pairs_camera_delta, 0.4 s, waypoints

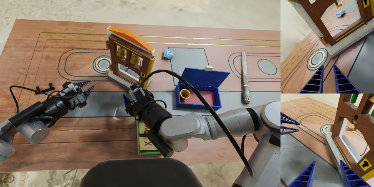R -50 -7 665, -58 -52 63, 77 -60 22, 49. L -222 -43 694, 59 -55 59, 55 81 20, 22. Camera 723, 9 -43 -90

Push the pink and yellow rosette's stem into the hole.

R: position x=+0 y=+0 z=+0 rotation rx=-0.1 ry=+0.0 rz=+0.0 grip=+1 | L: position x=-93 y=+29 z=+10 rotation rx=-23.7 ry=-2.2 rz=-15.2 grip=+7
